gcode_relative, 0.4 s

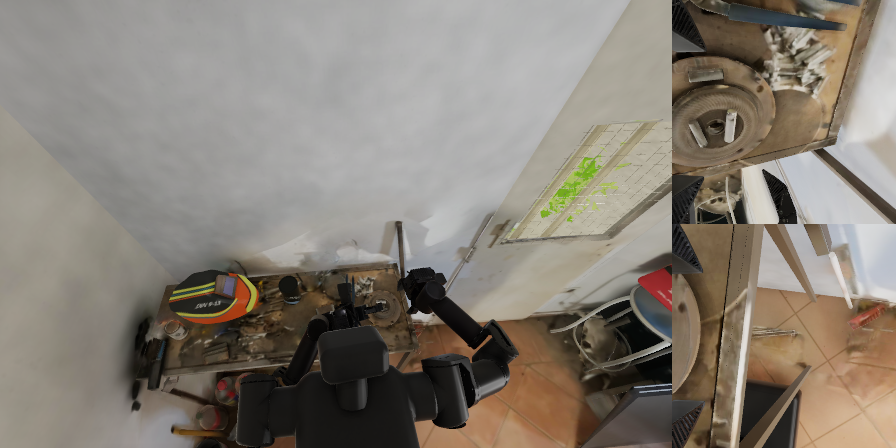R 408 -295 30, -2 15 -99, -99 -13 0, 103. L 389 -144 69, 44 -57 -70, -17 -81 56, 103. Camera -84 25 1250, 63 -4 -78, -9 -100 -3

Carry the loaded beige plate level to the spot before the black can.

T1 G91 G1 X6.9 Y8.0 Z-33.2
T2 G91 G1 X9.3 Y-6.9 Z-34.9 A0.2 B0.1 C0.0 S103.0
